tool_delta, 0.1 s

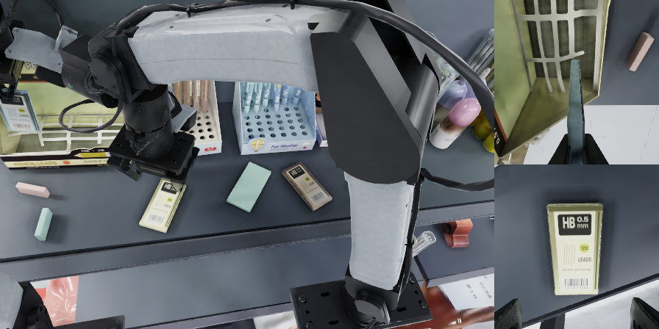R -99 473 298, -2 100 -2, 97 1 -25, 67. L -322 387 384, -19 98 3, 14 6 -99, 9. Camera 554, 7 82 57, 100 -9 0

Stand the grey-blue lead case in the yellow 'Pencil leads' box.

R501499500499501499501 L490503517498497501491
